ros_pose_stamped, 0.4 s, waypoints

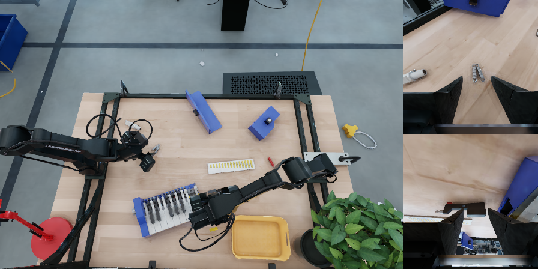R -95 -28 29, 48 12 -87, -25 97 -1, 45. L 86 244 36, 42 -50 -76, -75 -66 2, 55. Camera -293 -2 1013, 42 2 -91, 1 -100 -2
right_pose: {position: {x: -0.0951, y: -0.0278, z: 0.0289}, orientation: {x: -0.124, y: 0.958, z: 0.030, w: 0.257}}
right_gripper: {position: 0.0453}
left_pose: {position: {x: 0.0860, y: 0.2444, z: 0.0359}, orientation: {x: 0.856, y: -0.385, z: 0.312, w: 0.149}}
left_gripper: {position: 0.0547}

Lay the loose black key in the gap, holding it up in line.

right_pose: {position: {x: -0.1025, y: -0.0293, z: 0.0683}, orientation: {x: -0.124, y: 0.958, z: 0.033, w: 0.256}}
right_gripper: {position: 0.0547}
left_pose: {position: {x: 0.0861, y: 0.2445, z: 0.0359}, orientation: {x: 0.856, y: -0.385, z: 0.312, w: 0.149}}
left_gripper: {position: 0.0546}
